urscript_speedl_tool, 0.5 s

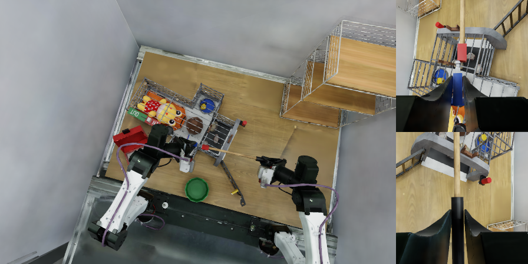R 265 894 60, -67 57 47, 19 -49 85, 18. L -14 877 120, 89 45 9, -17 51 -85, 14. Camera 1117, 0 98 19, 100 0 0

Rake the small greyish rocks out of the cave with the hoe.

speedl(in_tool([0.041, -0.003, 0.010, 0.03, 0.19, -0.06]), a=5) # right
rq_move(255) # right
speedl(in_tool([0.038, 0.002, 0.010, -0.03, 0.12, 0.06]), a=5) # left
rq_move(255) # left
